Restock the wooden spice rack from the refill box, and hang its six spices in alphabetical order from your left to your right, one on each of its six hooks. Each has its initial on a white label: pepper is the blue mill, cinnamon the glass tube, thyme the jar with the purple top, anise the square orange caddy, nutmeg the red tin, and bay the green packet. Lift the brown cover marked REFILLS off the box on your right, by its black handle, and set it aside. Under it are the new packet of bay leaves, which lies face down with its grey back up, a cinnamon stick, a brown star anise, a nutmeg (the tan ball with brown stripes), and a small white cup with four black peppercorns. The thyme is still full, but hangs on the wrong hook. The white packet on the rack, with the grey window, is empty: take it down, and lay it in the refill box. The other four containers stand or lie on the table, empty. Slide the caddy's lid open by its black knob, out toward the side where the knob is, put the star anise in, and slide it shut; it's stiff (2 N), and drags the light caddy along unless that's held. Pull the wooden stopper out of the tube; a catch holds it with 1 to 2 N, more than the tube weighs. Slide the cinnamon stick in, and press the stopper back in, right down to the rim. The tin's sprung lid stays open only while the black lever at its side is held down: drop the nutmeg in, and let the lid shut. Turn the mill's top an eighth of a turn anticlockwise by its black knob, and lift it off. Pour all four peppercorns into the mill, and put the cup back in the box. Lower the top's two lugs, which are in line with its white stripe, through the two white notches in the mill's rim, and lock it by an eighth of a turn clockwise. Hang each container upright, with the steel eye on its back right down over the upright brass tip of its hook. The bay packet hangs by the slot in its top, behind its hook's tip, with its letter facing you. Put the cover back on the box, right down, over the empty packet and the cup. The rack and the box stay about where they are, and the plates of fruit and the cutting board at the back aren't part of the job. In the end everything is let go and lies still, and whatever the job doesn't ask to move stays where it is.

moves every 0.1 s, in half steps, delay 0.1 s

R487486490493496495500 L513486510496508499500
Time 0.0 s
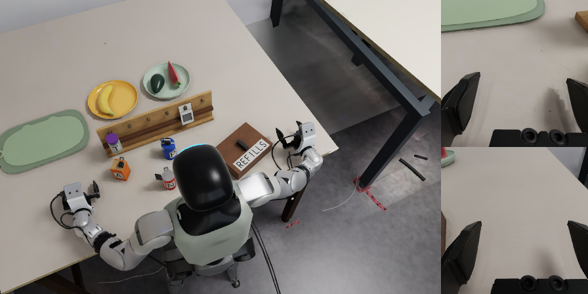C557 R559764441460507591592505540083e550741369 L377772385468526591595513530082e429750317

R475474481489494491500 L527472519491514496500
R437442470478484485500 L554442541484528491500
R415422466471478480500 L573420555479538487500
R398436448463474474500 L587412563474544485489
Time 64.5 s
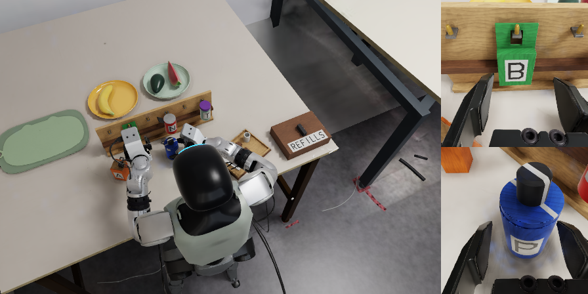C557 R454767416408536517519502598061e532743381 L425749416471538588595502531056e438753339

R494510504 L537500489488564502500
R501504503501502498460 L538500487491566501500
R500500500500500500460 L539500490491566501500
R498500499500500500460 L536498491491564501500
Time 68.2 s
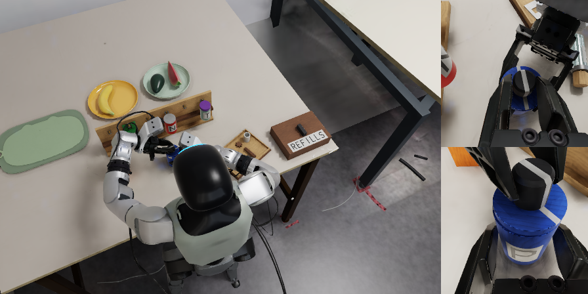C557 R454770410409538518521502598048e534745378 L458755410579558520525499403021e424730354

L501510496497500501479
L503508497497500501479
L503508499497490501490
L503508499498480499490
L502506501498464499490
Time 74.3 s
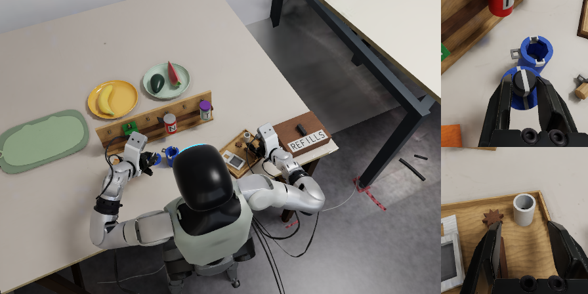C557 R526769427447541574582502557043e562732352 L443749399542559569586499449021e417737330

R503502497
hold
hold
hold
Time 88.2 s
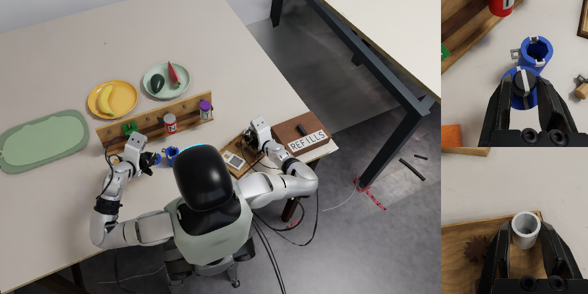C557 R521772438447542574582502557026e559731366 L443749399542559569586499449021e417737330

R501494503
R502496505
R500496504
R501496503
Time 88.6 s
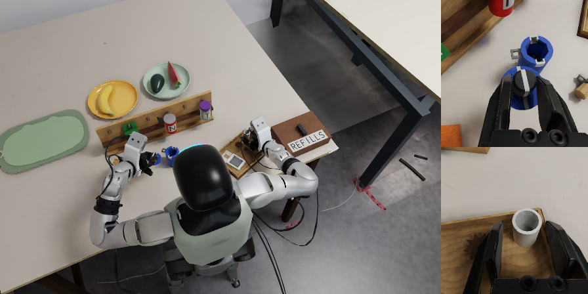C557 R521773437447543574582502557040e559731366 L443749399542559569586499449021e417737330

R506480490 L516498515
R513464479 L534496529
R495442465501494503512 L554496543502500501490
R472430458502486505512 L563500547
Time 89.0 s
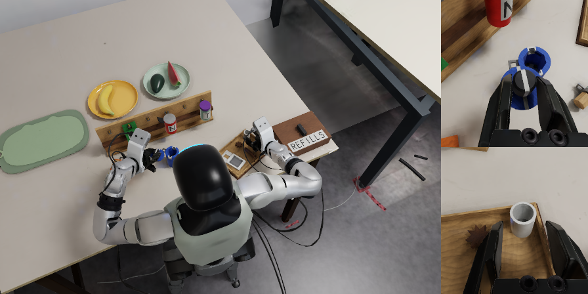C557 R524770434448544573581501558042e561727364 L447748403542557570586499449021e419738335

R420438453503472508519 L553508539499500502490
R383450453503462508514 L537516530
R363472449501456507507 L517524516e502498505
R364496441499454502500 L507526509e494496493
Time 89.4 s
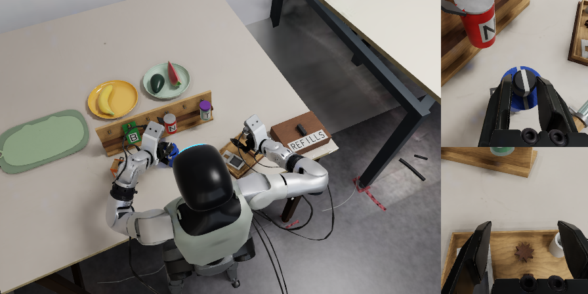C557 R509759427434539564570502571063e563721364 L456749409542557570586499449021e424741343

R365510439498454499500 L507516503
R366518437497454497500 L511506500
R372528437497454497500 L507500499
R377536437497454497500 L507500499
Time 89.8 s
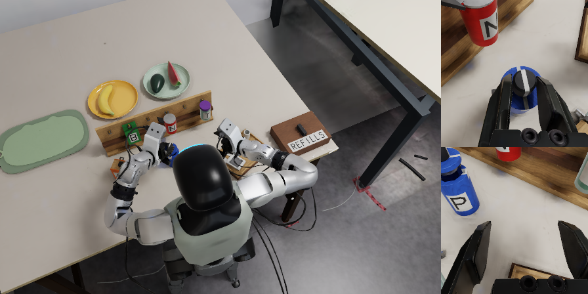C557 R484758418418536544547501588064e557728371 L456751410541558571586500450021e423740342

R399542446497462497500 L504500500
R417546455498468495500 L505500498
R442538468500478496500 L504500500
R458528476499484497500
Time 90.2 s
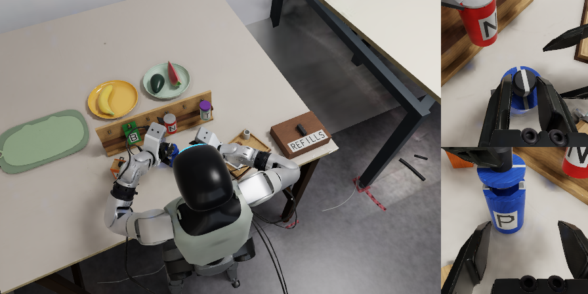C557 R466763410410536524527502596064e548736377 L456752410541558570586500449021e423740342

R479516487499492497500
R489506491
R494500493
R494500493
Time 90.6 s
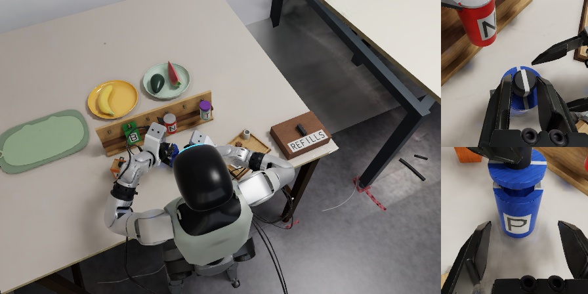C557 R463766409410538521523502597064e544738379 L456752410541558570586500449021e423740343

R494500493
R493498495
R493498495
R497498497
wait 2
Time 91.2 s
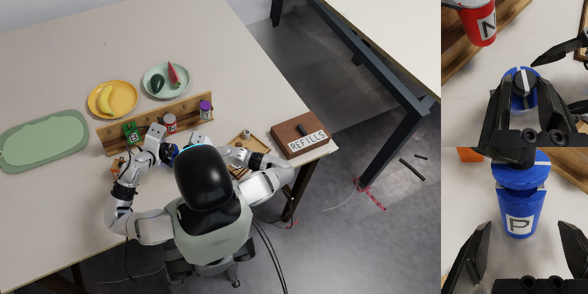C557 R462766408410538520522502597064e544738379 L456752410542558570586500449021e423740343

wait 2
L502502501
L504504501
L502508501
L503512499
L498518499
L496520499
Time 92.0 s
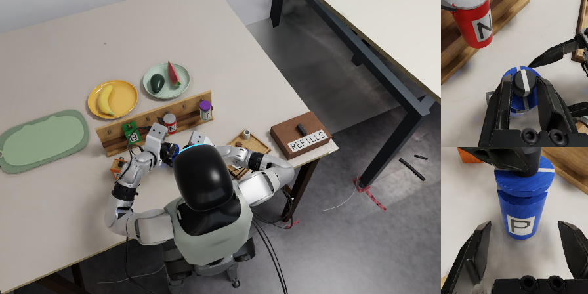C557 R462766408409538520522502598064e544738379 L457752410543557570586500448021e423741342

L496514499
L494512498
L494512498
L493512497
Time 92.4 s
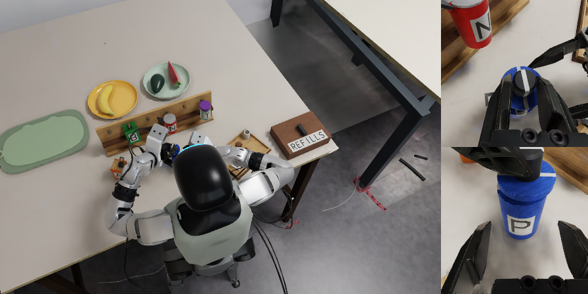C557 R462766408409538520522502598064e544738379 L458753411543556571585500448021e423741342

L493512497
L493512495
L495512496
L495512496
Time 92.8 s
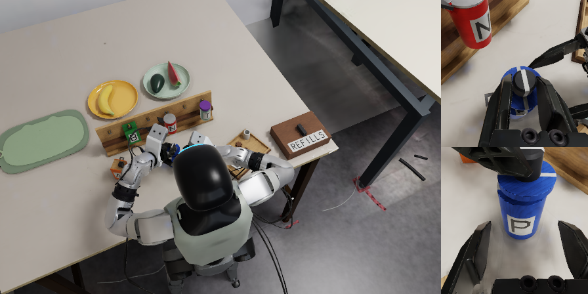C557 R462766408409538520522502598064e544738379 L458753411544556571585500448021e423741342

L495510496
L495510496
L495510496
L497510497
L497508497
L497508497
L497508497
L497508497
L497508497
L496508499
L496508499
L497498497
L495488496
L497488497
L500490500
